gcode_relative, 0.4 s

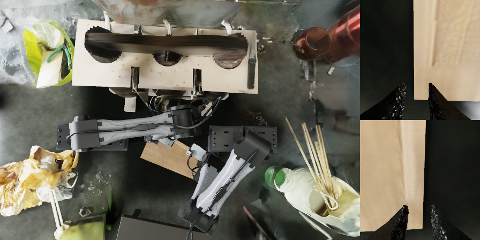R -88 -174 24, 2 -1 -100, 87 -50 2, 28. L 42 61 29, 10 -5 -99, -87 48 -11, 28. Camera -9 -17 1144, 9 -3 -100, 1 -100 3

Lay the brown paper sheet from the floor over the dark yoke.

T1 G91 G1 X0.3 Y0.0 Z-0.1 A0.0 B0.0 C0.0 S29.5
T2 G91 G1 X-0.1 Y0.0 Z-1.2 A0.1 B0.0 C0.0 S28.8
